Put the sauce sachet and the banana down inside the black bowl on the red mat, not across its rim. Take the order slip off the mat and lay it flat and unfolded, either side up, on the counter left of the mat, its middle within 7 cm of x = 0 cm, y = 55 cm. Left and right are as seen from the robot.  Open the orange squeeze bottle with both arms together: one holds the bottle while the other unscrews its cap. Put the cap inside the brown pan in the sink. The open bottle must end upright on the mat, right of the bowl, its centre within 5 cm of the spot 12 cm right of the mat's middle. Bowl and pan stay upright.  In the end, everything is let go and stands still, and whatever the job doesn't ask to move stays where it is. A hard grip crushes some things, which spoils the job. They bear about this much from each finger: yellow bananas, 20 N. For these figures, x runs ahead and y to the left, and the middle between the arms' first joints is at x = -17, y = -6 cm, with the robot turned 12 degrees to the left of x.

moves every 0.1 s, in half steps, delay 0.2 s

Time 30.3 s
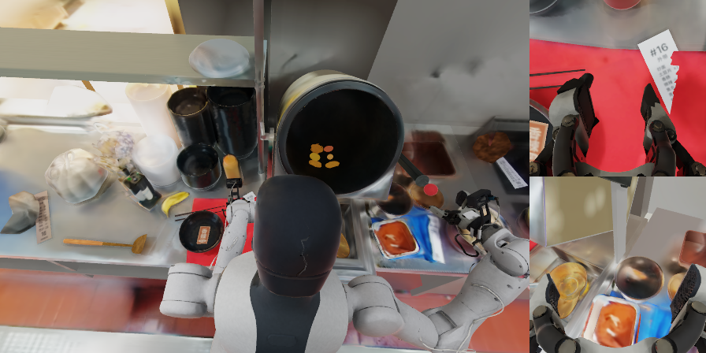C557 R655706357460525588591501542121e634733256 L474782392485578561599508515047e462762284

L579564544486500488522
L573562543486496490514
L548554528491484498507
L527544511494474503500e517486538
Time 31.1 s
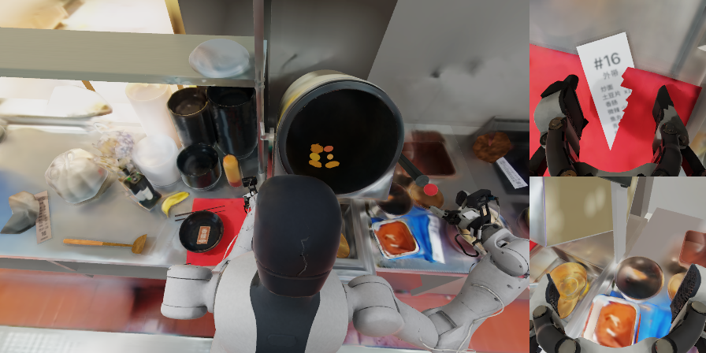C557 R655706357460525588591501542121e634733256 L492801403479585549595505532073e473757299

L502512498498500500495
L502508498498500500495
L501506496498500500494
L501506496498500500494
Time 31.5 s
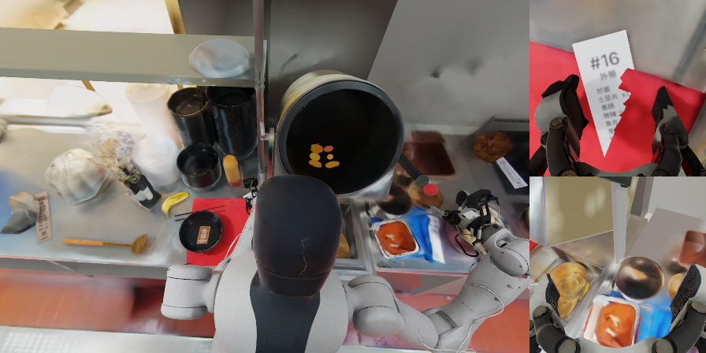C557 R655706357460525588591501542121e634733256 L492803403477584549594506534070e474756300

L501506496498500498494
L501506496498500498494
L501506496498500500494
L501506496498500500494
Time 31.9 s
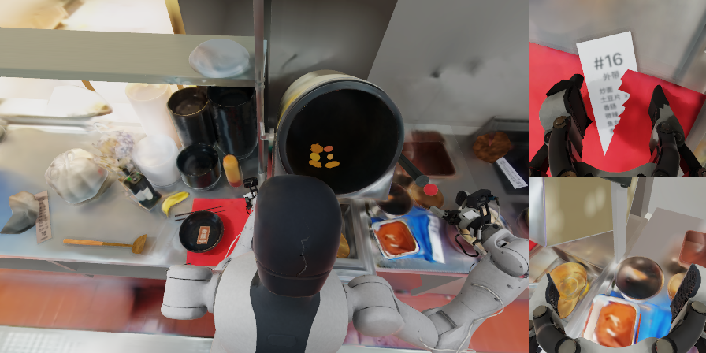C557 R655706357460525588591501542121e634733256 L492803403477584549594506535064e474756300

L501506496498500500494e490502502
L501506494498500498494e490502502
L501506494498500500494
L501506496498500500495
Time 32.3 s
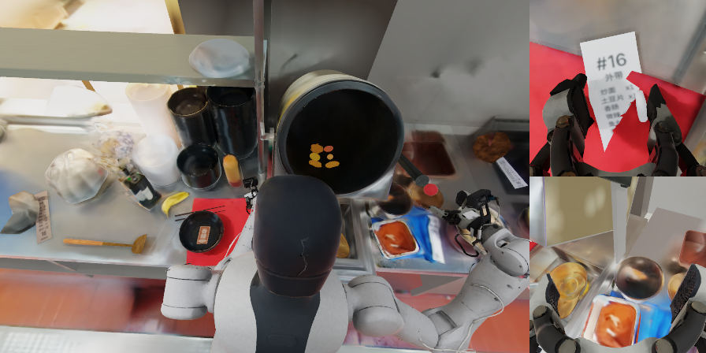C557 R655706357460525588591501542121e634733256 L492803403476584549594506535058e473756301

L501506496498500500495
L501506496498500498507
L501506496
L501506496
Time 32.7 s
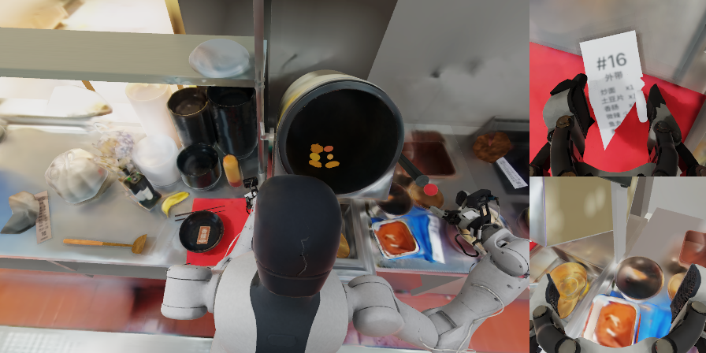C557 R655706357460525588591501542121e634733256 L492803403476584549594506535058e473756301

L501506496
L501506496
L501506496
L497504494498506500500
L495504493498512500500
L488504490500522500500
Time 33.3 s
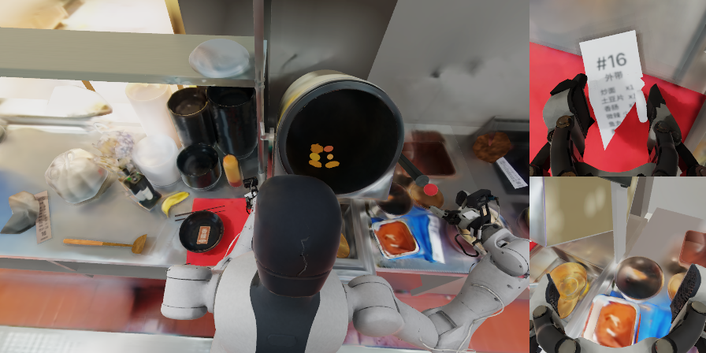C557 R655706357460525588591501542121e634733256 L492803403477584549594506534058e472756300

L484502489500528500500
L477502488500528500500
L477504488500528502500e443514486
L477504488500528502500e443512486
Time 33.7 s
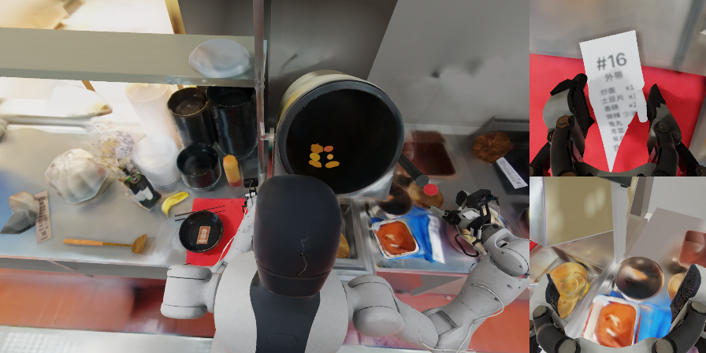C557 R655706357460525588591501542121e634733256 L491803402487585552598505517058e467759298

L475504488500528502500
L477504488500528502500
L475504488498528502500
L478504490498520502500
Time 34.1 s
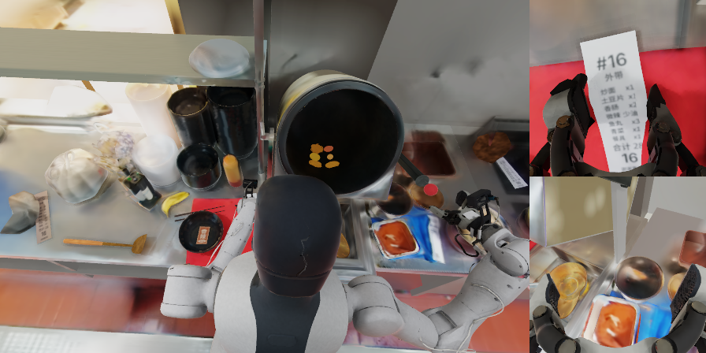C557 R655706357460525588591501542121e634733256 L489803400499584554600505494058e457761295

L480504491500514502500
L487504494500508502500
L489504496
L493504497
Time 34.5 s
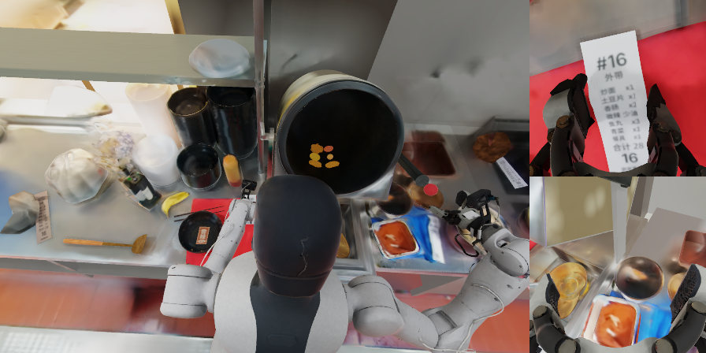C557 R655706357460525588591501542121e634733256 L487803398506584553598506480058e451761293

L493504497
L493504497
L493502497
L496502499
L496502499
L498502498
L498502498
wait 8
L498500498500500500514
L498498498500500500507
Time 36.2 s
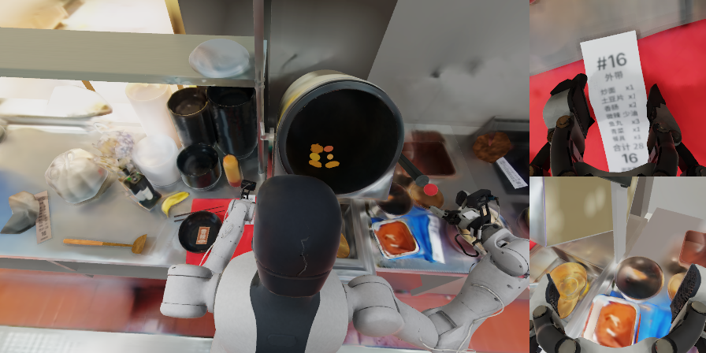C557 R655706357460525588591501542121e634733256 L486803398506584553598506480058e450761293

L500496500500500500509
L504492499
L504492499502492500500
L504490501506484499500
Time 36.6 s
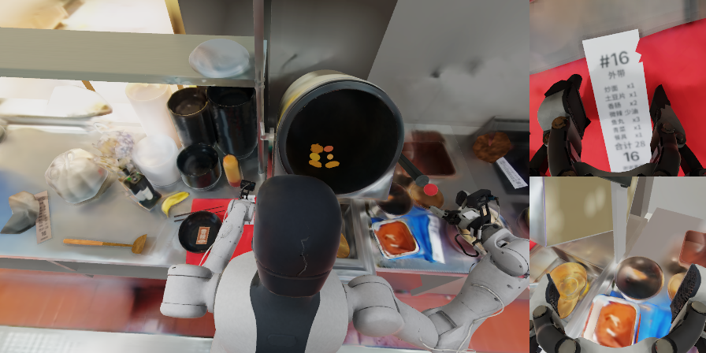C557 R655706357460525588591501542121e634733256 L485803397505585553598506480068e450761292

L508492501510480498500
L510492500510478500500
L510498500506486499500
L513504502
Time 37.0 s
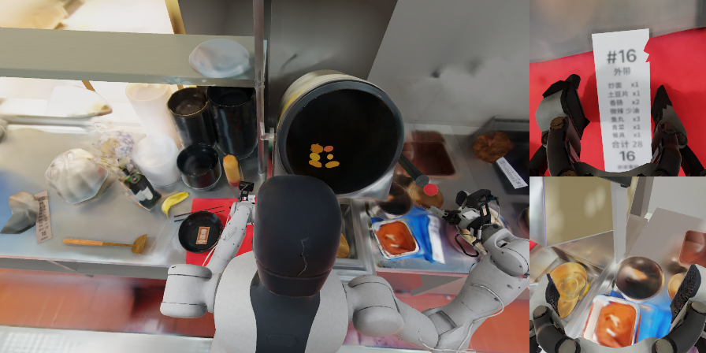C557 R655706357460525588591501542121e634733256 L484803397497583556599508493070e453762291

L507504503502500500495
L504504501502502500495
L504502499500502500494
L504504497498500498494
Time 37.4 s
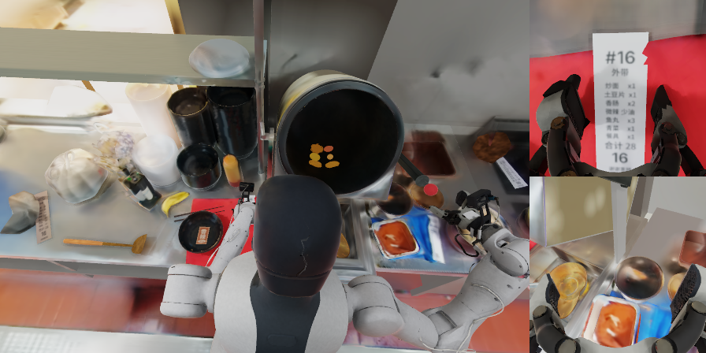C557 R655706357460525588591501542121e634733256 L485803397495582558600507497068e455762290

L504504497498500498495
L504504497500500500494
L506504497500502500494
L506504497498502498494
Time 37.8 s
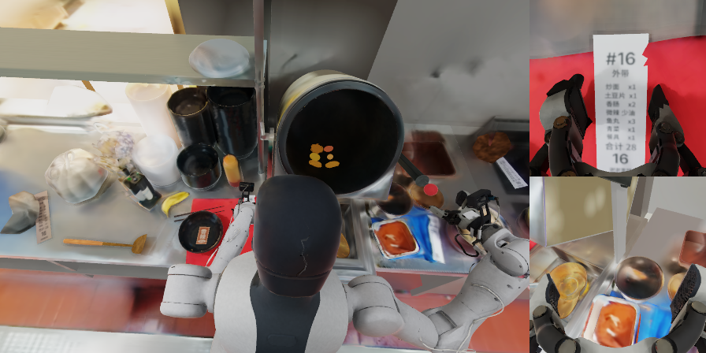C557 R655706357460525588591501542121e634733256 L485803398495581558600508498063e455762290

L506504497498502498494
L506504497498500498494
L506504497498500498494
L506504497500502498495
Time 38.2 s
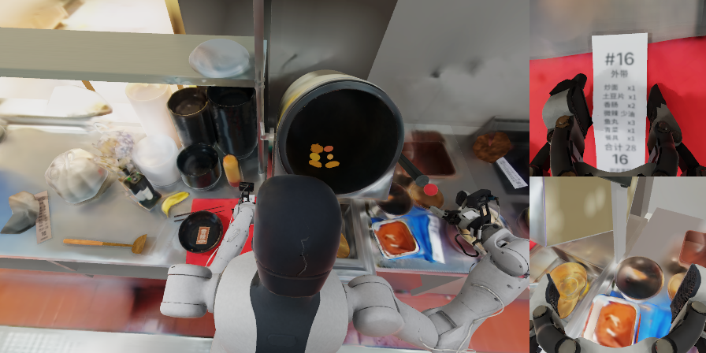C557 R655706357460525588591501542121e634733256 L485803398495581558600508497058e455762290

L508504497500502500495
L508504497498502500507
L506504497
L506504497
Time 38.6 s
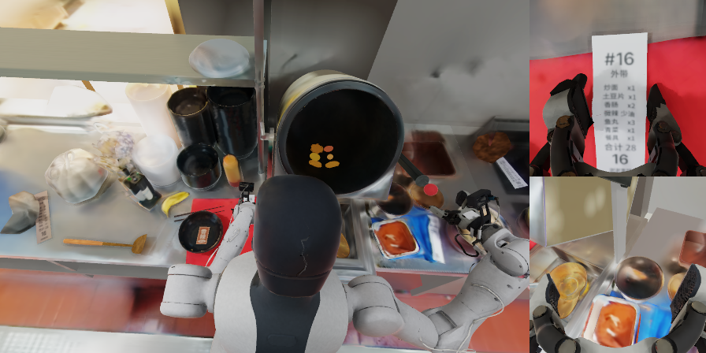C557 R655706357460525588591501542121e634733256 L485803398495581558600508497058e455762290

L506504497
L506504497
L506504497
L506504497
L506504497
L506504497
L506504497
L506504497
L506504497
L506504497
L506504497
L506504497
L506504497
L506504497
L506496497
L506486497
L504472497
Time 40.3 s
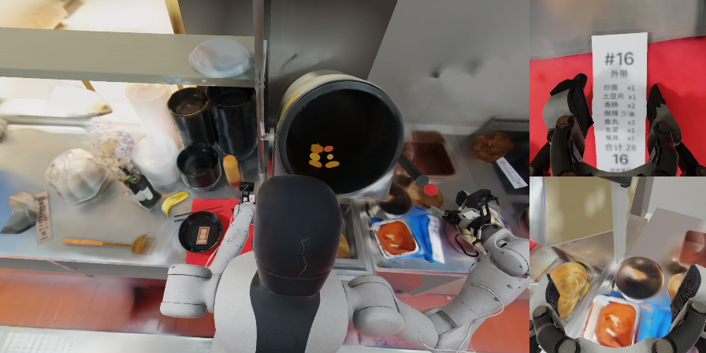C557 R655706357460525588591501542121e634733256 L485803398495581558600508497058e454762290

L502458502
L496438503
L490428500
L477422496506500499500
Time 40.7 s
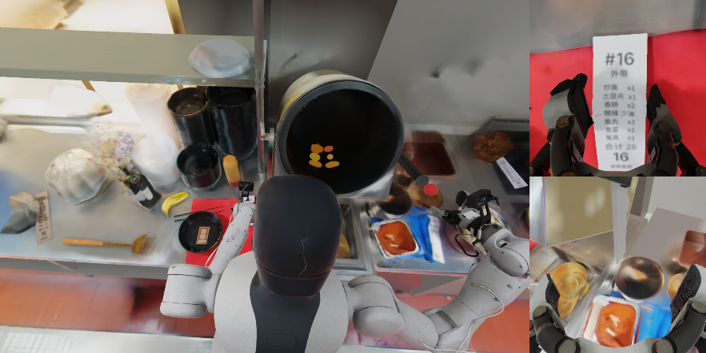C557 R655706357460525588591501542121e634733256 L484799395495583555600508497058e454762290

L468422492506500499500
L475440495e501502494
L484456499e511502494
L496476501
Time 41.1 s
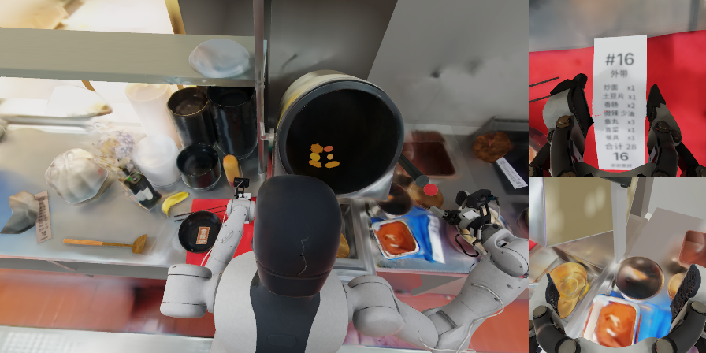C557 R655706357460525588591501542121e634733256 L479786393495583556600508497058e451762290

L501484504
L505490503
L505490505
L505490505
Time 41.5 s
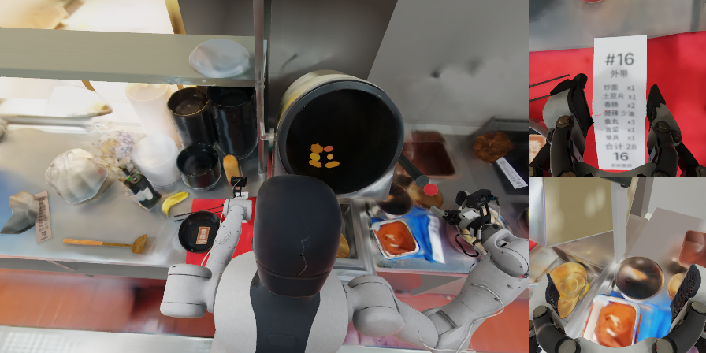C557 R655706357460525588591501542121e634733256 L477784392495583556600508497058e452762289

L505490505
L503490506
L501494504
L500496502
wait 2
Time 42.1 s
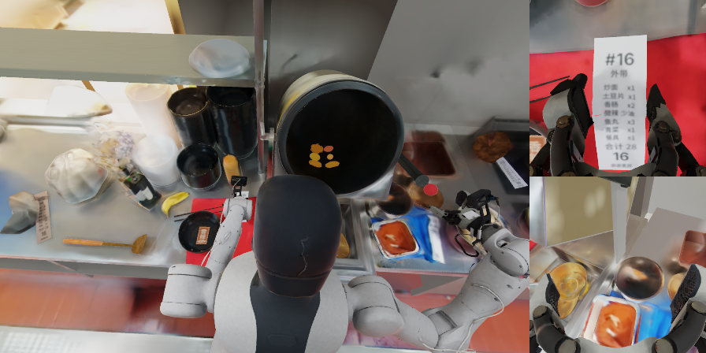C557 R655706357460525588591501542121e634733256 L478782393496582557600508497058e452762289

hold
L485492495
L470486489500498500500
L428480475500494500500
L400476464500492500500
L374482456500490500500e508504444
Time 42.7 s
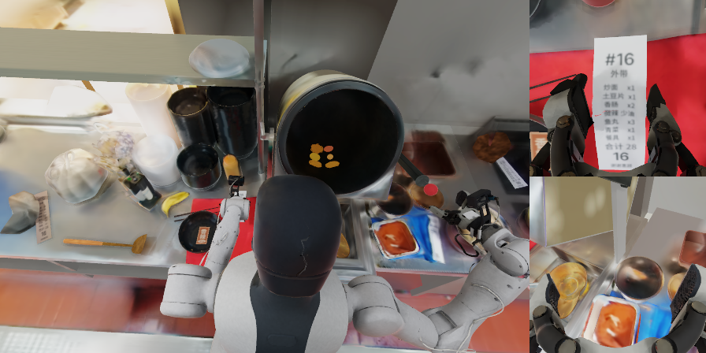C557 R655706357460525588591501542121e634733256 L474780391496582558600507497058e451762288

L369492453498490500500e504502442
L369502449498488498500
L365502450498490500500
L363502450500490502500
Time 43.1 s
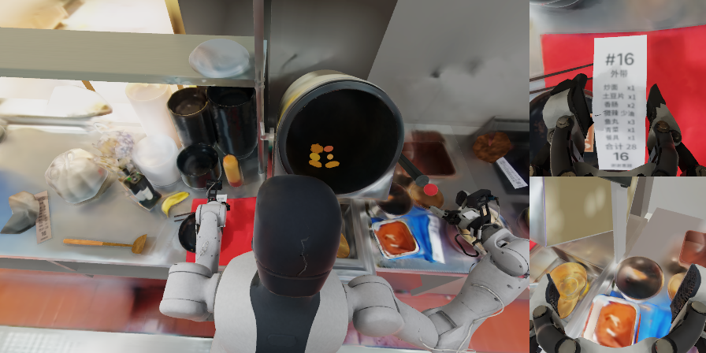C557 R655706357460525588591501542121e634733256 L450777383494582557600507502058e449763278

L361500450500490502500
L362502448498490502500e427478448
L361500450498488502500e421472447
L365516450496490503500
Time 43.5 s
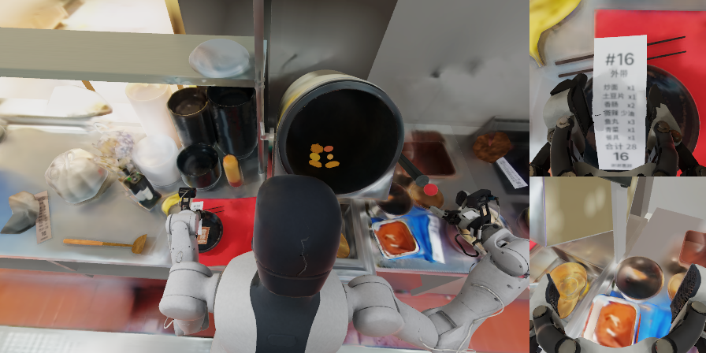C557 R655706357460525588591501542121e634733256 L424776374491581557600506507058e440761268

L371528453498490502500
L395554458498490500500e465472452
L414572465498492500500e469474455
L437588469494496501500
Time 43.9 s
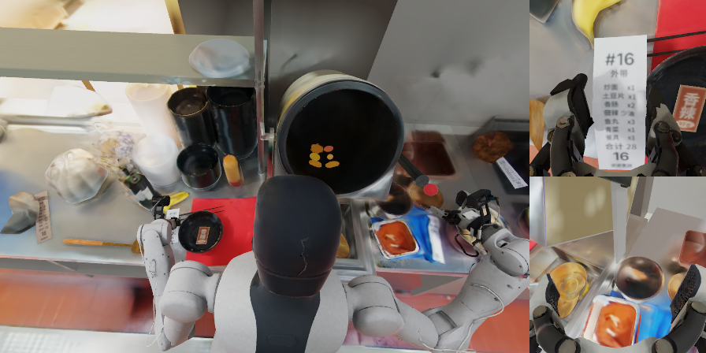C557 R655706357460525588591501542121e634733256 L400780366487581557599507513058e430756260

L455592476
L473572485
L488554488
L495536495
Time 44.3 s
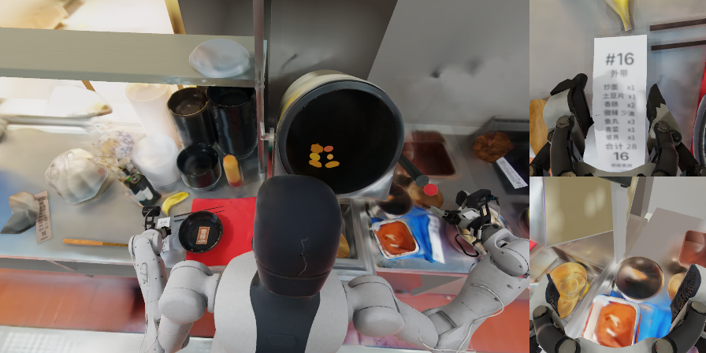C557 R655706357460525588591501542121e634733256 L388795361485581556599507515058e427753254

L499532494
L499518496500498500515
L501510496500498500515
L502504498500500500510
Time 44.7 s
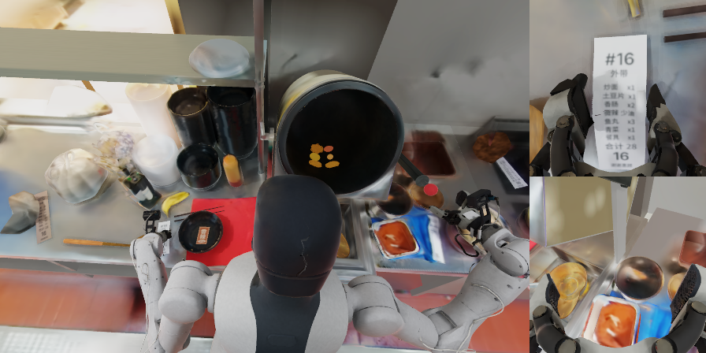C557 R655706357460525588591501542121e634733256 L386802361485581556599507516060e428753254

hold
hold
hold
hold
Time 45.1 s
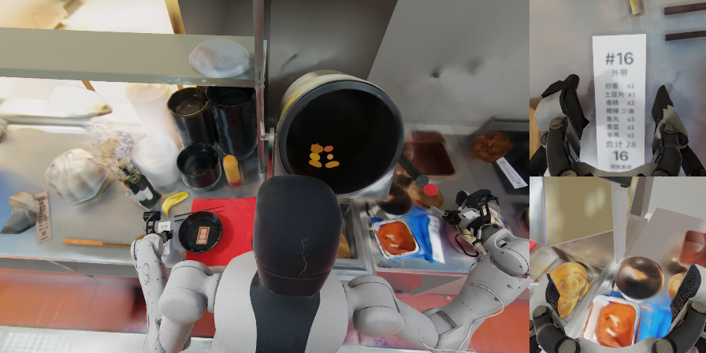C557 R655706357460525588591501542121e634733256 L386802360485581556598507516071e428753254

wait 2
L498482500
L498462502
L499434529500514500500
L504420552500528498500
L503428591502544498500
L505452613502556498500
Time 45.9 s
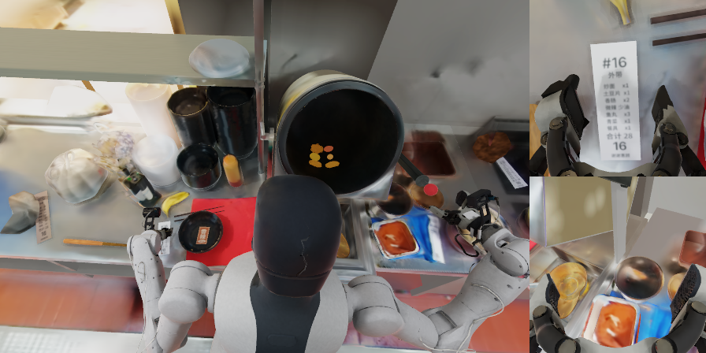C557 R655706357460525588591501542121e634733256 L388794363491582556600506508071e423752257

L506478621499562496500e400444618
L506492619497560496500e412430630
L500504602498550498500
L502506589500542498500
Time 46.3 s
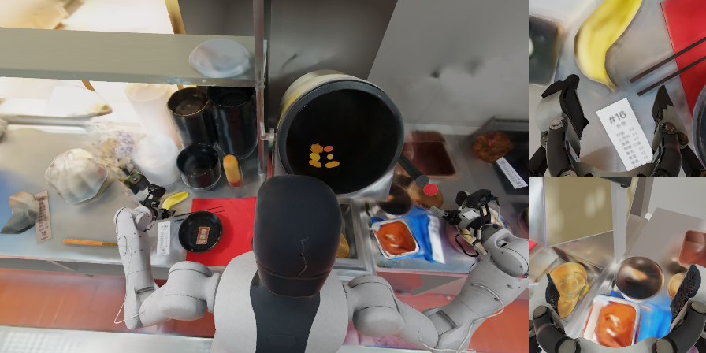C557 R655706357460525588591501542121e634733256 L391787385517582555594503467071e406745277

L501508561499528496500
L500502543500516498500e480452555
L497500519500506500500e479464520
L494502501
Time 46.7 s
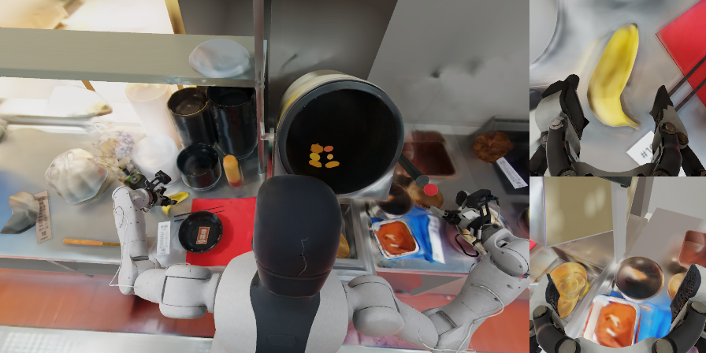C557 R655706357460525588591501542121e634733256 L392788400533581548582501442071e400736297

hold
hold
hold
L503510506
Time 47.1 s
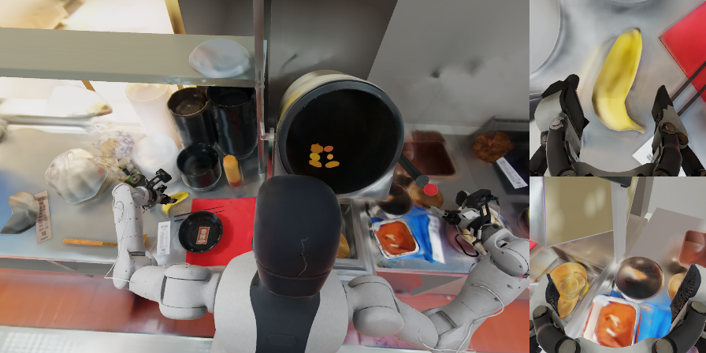C557 R655706357460525588591501542121e634733256 L391788401533582547580501441071e398732300

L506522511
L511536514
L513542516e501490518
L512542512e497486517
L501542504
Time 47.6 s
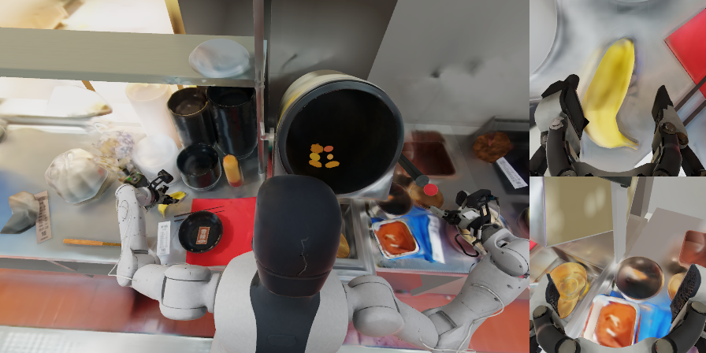C557 R655706357460525588591501542121e634733256 L393793403534581547581501441071e400733302

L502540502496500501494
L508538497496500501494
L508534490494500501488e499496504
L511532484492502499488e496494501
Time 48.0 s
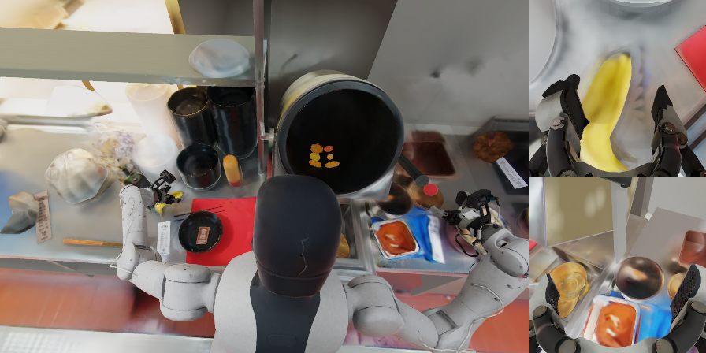C557 R655706357460525588591501542121e634733256 L392797407533580549581502442069e400731305

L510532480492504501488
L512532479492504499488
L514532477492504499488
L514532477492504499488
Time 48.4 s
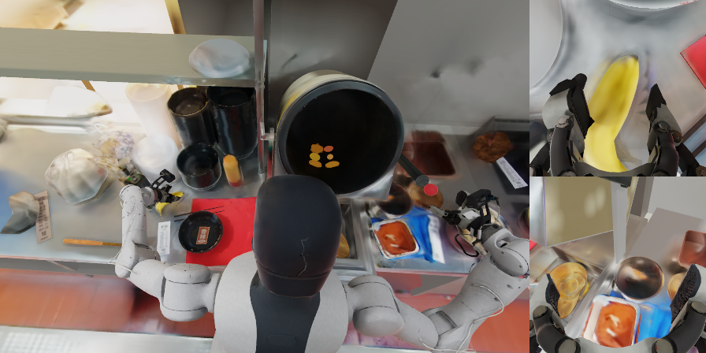C557 R655706357460525588591501542121e634733256 L392797408532580551582503443057e399730306

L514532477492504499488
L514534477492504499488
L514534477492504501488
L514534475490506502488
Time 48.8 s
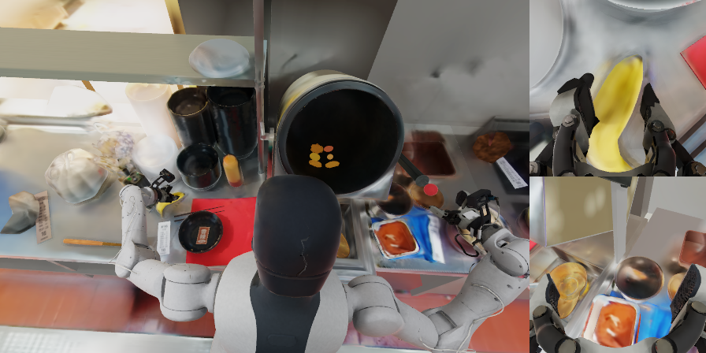C557 R655706357460525588591501542121e634733256 L392797408533580551582503443044e399730306

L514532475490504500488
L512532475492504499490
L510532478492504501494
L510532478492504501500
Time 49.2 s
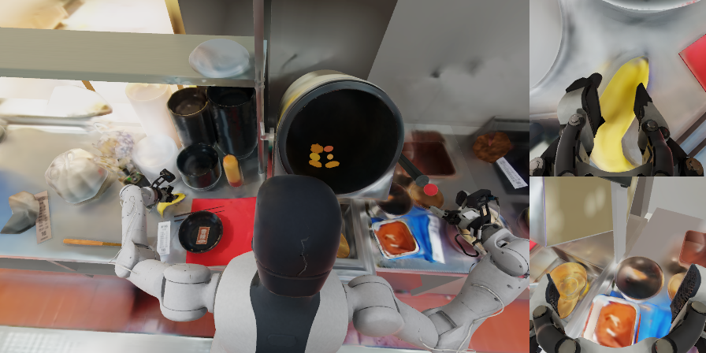C557 R655706357460525588591501542121e634733256 L392797408533580550582503442030e399730306

L510532478492504501500
L510532478492504501500
L510532478490504500500
L510532478490502500500
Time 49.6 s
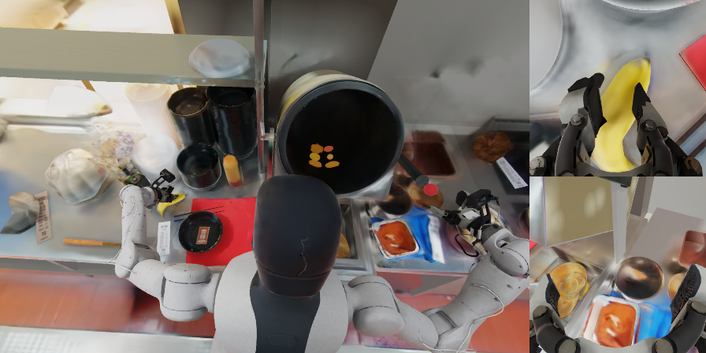C557 R655706357460525588591501542121e634733256 L392797408533580551582503442028e399730306

L510532478492502501500
L510532478492504501500
L510532478492504501500
L510532478492504501500
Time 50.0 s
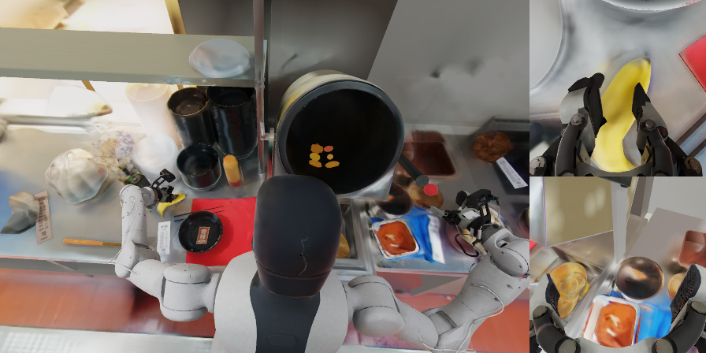C557 R655706357460525588591501542121e634733256 L392797408533580551582503442028e399730306

L510532478492504501500
L504510489496500501500
L498490500500500500500
L504494497503500506500
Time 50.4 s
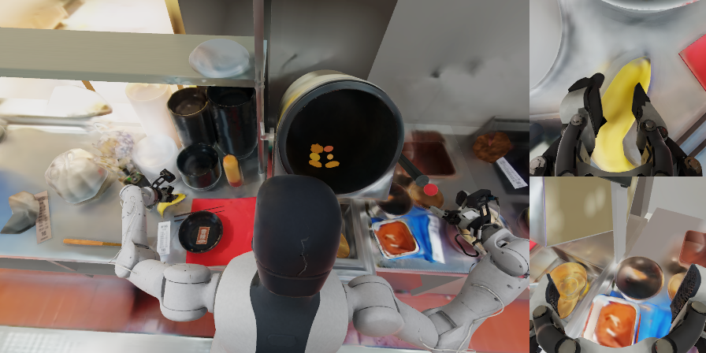C557 R655706357460525588591501542121e634733256 L392797408533580551582503442028e399730305

L509498496504500511500
L517502491505502517500e475484462
L517502491508502519500e473480462
L512498486506504519540
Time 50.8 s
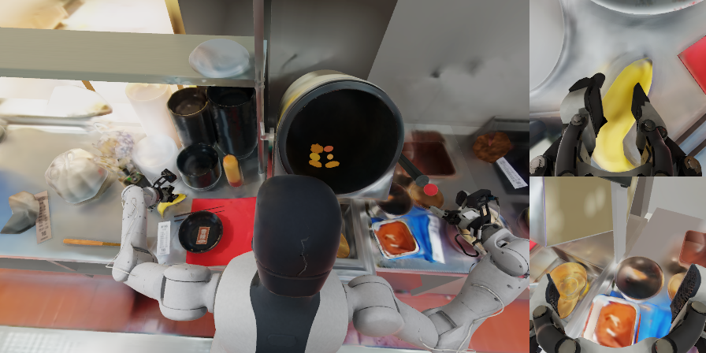C557 R655706357460525588591501542121e634733256 L393796408528580553582509444026e397730302

L508490488505504515540
L505490493503502508536
L500494498501500504517
L500498500500500502507
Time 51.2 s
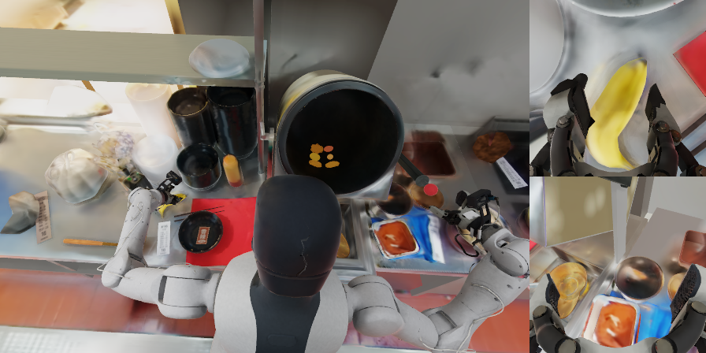C557 R655706357460525588591501542121e634733256 L395795406520580556580520443062e393727296

hold
hold
hold
hold
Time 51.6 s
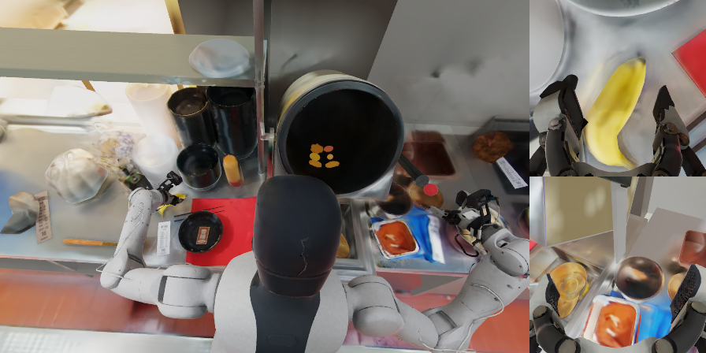C557 R655706357460525588591501542121e634733256 L396795406519580557579522443074e393726295

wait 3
L487502496500504500500
L476502492500510502500
L468510490499510504500
L470514491499510504500
L480522493
L489526496
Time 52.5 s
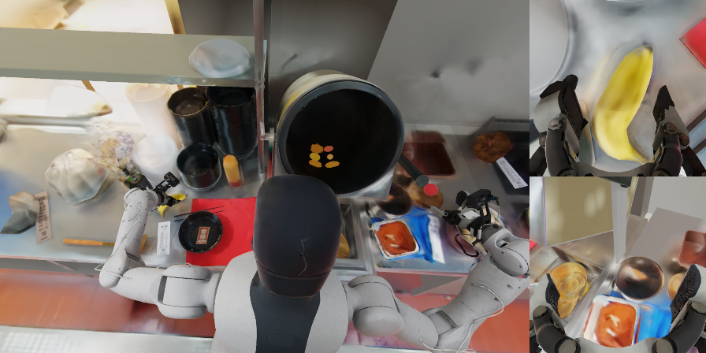C557 R655706357460525588591501542121e634733256 L391796405521580556575523438074e392725296

L499528496e499496508
L501524496e499494508
L497514496498500500494
L498506500500500500494
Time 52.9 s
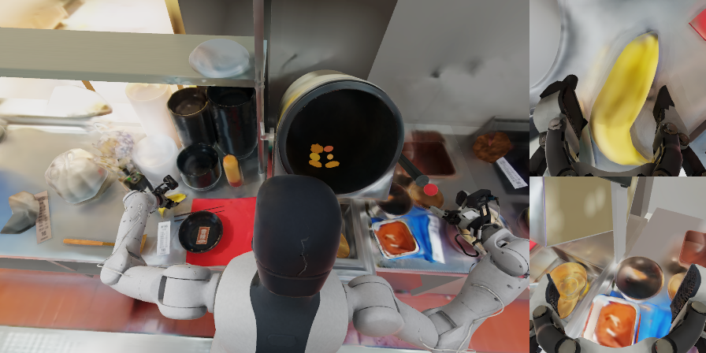C557 R655706357460525588591501542121e634733256 L389800404522580555574523437074e393725297

L502502502500500500488
L502502500500500500488
L504502499500500498488
L504502499500500498488
